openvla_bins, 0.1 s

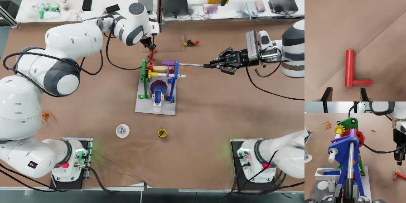R 281 -172 696, -86 8 51, 8 -95 30, 16. L -25 -354 999, 13 14 98, 76 62 -19, 38. Camera 930, -3 -33 -94

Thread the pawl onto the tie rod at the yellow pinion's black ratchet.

128 128 128 128 128 128 1 129 128 130 129 128 128 113
